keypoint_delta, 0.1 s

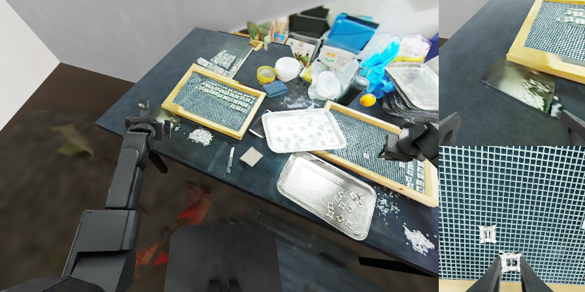R 607 550 270, 9 99 10, 91 -5 -40, 19. L -249 505 394, -8 52 85, 99 14 0, 99. Base. Camera 602, 0 87 49, 100 0 0

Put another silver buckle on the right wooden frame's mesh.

R509520503512499493487500504 L500500500496499500505501500 B500500500
